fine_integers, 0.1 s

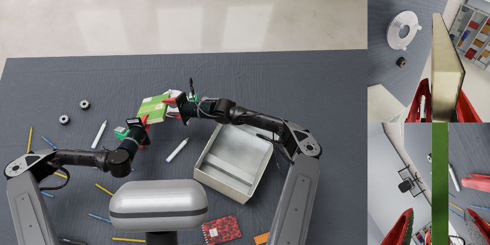R 557 -8 214, 36 80 -48, -53 -25 -81, 51. L 511 63 222, 84 -29 -46, 54 25 81, 15. Camera 27 -46 1208, 43 -2 -90, -5 -100 0
55748,-765,21355,-19008,8234,-142,5066,51134,6345,22168,14145,15414,4978,1510

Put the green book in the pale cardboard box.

55830,-315,21253,-19030,8155,-193,4966,51128,6342,22156,14134,15425,4985,0
